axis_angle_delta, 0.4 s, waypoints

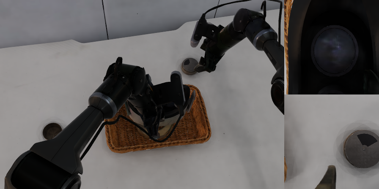R 535 -241 77, 20 34 -92, 86 -51 0, 81. L 334 -53 158, -2 -34 -94, -100 9 -1, 15. Camera 8 62 926, 46 -10 -89, -21 -98 0

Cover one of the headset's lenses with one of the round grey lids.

right position: 0.1 0.0 0.1; rotation: 0.86 -0.14 -0.49 0.6; gripper: 8.0
left position: -0.2 0.2 -0.2; rotation: 0.71 0.47 -0.52 0.9; gripper: 0.0
